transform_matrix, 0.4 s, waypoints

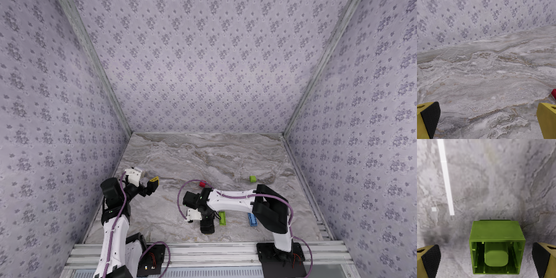R 133 14 14, -2 -5 -100, 100 3 -2, 75. L 287 293 187, 86 -43 -27, -45 -89 1, 81. Camera -119 37 875, 68 -3 -73, -2 -100 3
right matrix: -0.027 0.999 -0.022 0.133 0.998 0.026 -0.050 0.014 -0.049 -0.023 -0.999 0.014; gripper: 0.075
left matrix: 0.246 -0.447 0.860 0.287 -0.111 -0.895 -0.433 0.293 0.963 0.011 -0.270 0.187; gripper: 0.081

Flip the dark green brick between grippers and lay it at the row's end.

right matrix: 0.111 0.994 -0.008 0.140 0.994 -0.111 -0.018 0.024 -0.019 -0.006 -1.000 0.050; gripper: 0.084
left matrix: 0.246 -0.447 0.860 0.287 -0.111 -0.894 -0.433 0.293 0.963 0.012 -0.270 0.187; gripper: 0.082
